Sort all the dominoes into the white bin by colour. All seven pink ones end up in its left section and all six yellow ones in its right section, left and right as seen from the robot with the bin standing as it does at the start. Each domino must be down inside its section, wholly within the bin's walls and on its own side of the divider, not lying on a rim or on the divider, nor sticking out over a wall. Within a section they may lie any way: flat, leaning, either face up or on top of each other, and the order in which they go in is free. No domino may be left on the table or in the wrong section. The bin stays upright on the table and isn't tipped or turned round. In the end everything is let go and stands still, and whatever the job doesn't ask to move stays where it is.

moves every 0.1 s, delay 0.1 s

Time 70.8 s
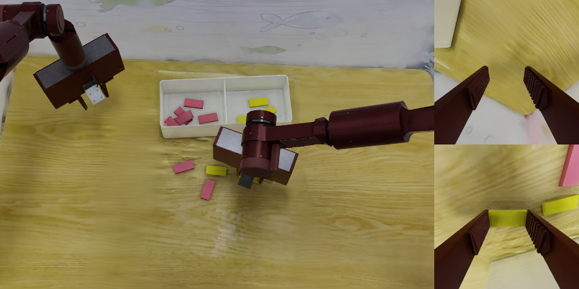C570 R517774335500600500407500536044e587646314 L431759370499600500418500443045e419620304

R500470540
R501472542
R501473542
R500474541
R500474540
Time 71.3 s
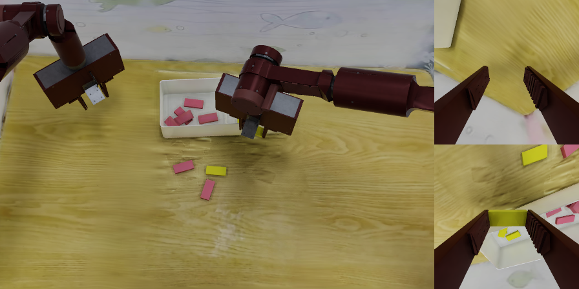C570 R518759358500600500407500536044e589646314 L431759370499600500418500443045e419620304

R500485523
R499497504
hold
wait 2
R500506505e496505502
R500521516e489517505
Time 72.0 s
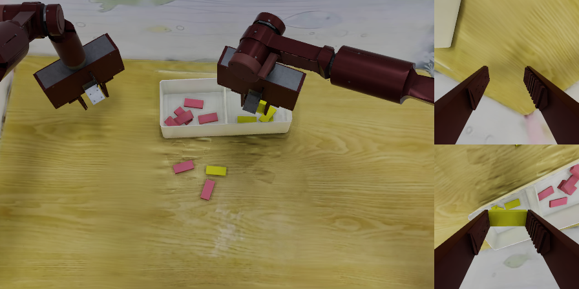C570 R518756364499600500407499536044e586649315 L431759370499600500418500443045e419620304

R499536526e481529508
R500543529e477536509
R501541525e479534507
R502528516e485524504
R500511506e493510501
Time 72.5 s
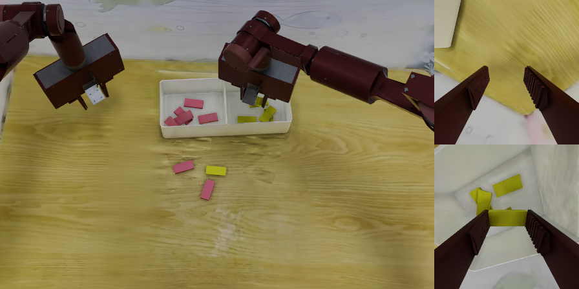C570 R519775377500600500407500537044e579661318 L431759370499600500418500443045e419620304

R500502501
hold
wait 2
R500506500
R500511500
R500507500500500500514
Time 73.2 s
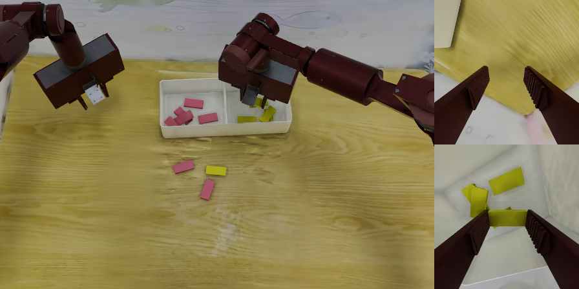C570 R519777377499600499407500537044e578663318 L431759370499600500418500443045e419620304

R500501500500500499513
R500493500
R500486500e507498501
R496474493500497500500e511489499
R491466484500494501500
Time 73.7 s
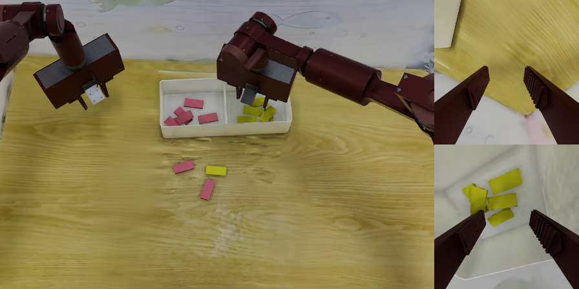C570 R518772376500600500406501535057e579661318 L431759370499600500418500443045e419620304

R486465473500493501500
R482467464500494500500
R481470462500494500506
R481472463501493500506
R490484479501496500500
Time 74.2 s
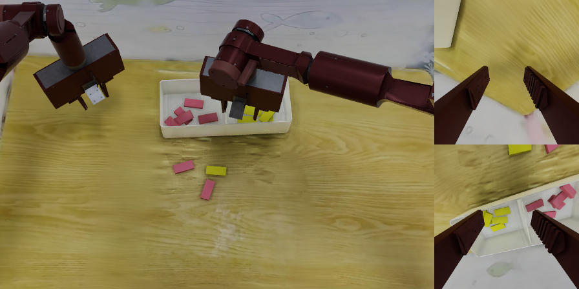C570 R508755358500600500403500523063e581649315 L431759370499600500418500443045e419620304

R498495496e503501500
Re502505502
hold
hold
hold
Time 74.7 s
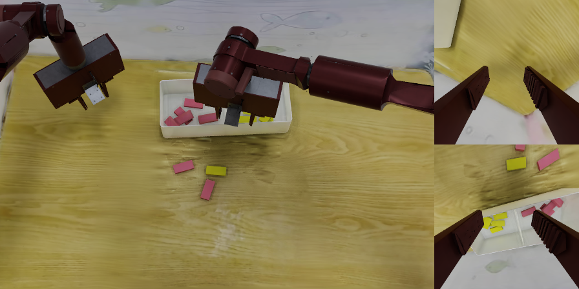C570 R507754357500600500402500521063e580649314 L431759370499600500418500443045e419620304

R490527483500496499500e491512504
R471575443500488499500e476533508
R467581429499486500500e473536507
R484539462499493501500e486518503
R497507492
hold
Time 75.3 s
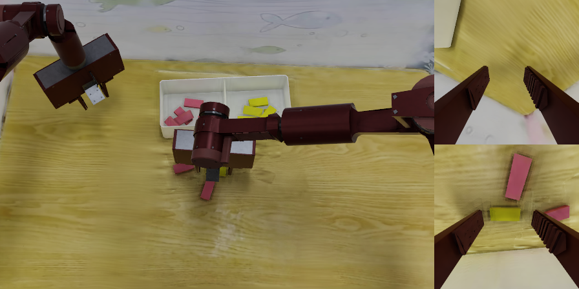C570 R497778336499600499400499508063e574658316 L431759370499600500418500443045e419620304

hold
hold
R501505499
R501511498500502500500
R501510499
R500507500e504515504
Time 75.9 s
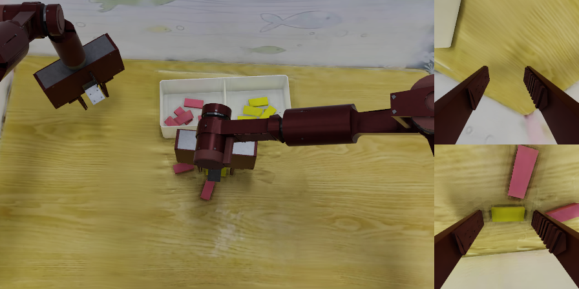C570 R498781336500600499400500510063e574659317 L431759370499600500418500443045e419620304

R500505500e506517505
R500505499
R500503500500500500475
R500501500500500500475
R500500499500500500491e504509502
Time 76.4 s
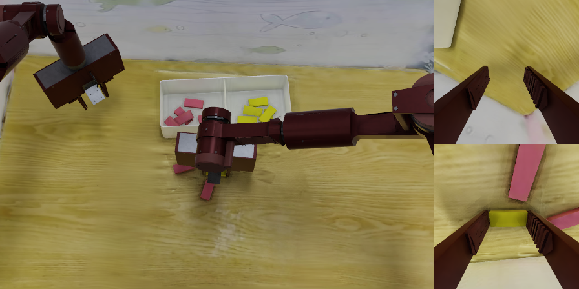C570 R497783336499600500400500509044e576663318 L431759370499600500418500443045e419620304

R500499500500500500494e505511503
R500493500500500500494
R500486500500500500494
R504475509500500500504
R508467516e515492500
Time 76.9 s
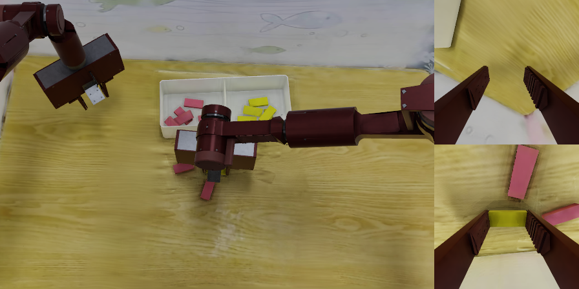C570 R498777337500600499400500509044e578663318 L431759370499600500418500443045e419620304

R515466528e519494501
R520468537
R521469540
R522470540
R522472539
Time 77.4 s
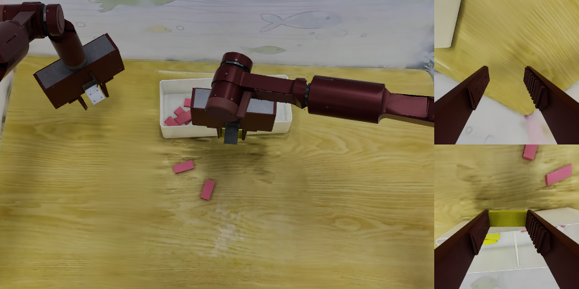C570 R508760355500600500400500509044e586658317 L431759370499600500418500443045e419620304

R521473538
R512485521
R504497505
hold
hold
